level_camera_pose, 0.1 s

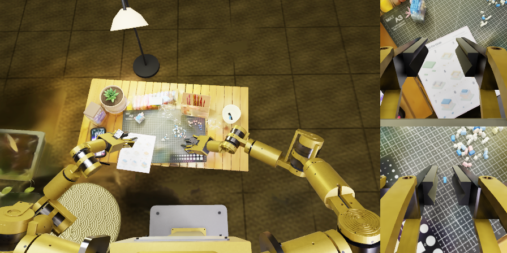R -45 1355 390, -49 82 29, 50 0 87, 20. L -308 1256 397, 28 87 41, 83 0 -55, 39. Camera 1379, -1 94 34, 100 2 0
R489839348451582529550500587020 L423814349528587541583500445039

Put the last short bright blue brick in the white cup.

R489839348451582529550500587019 L423814349528587541583500445040
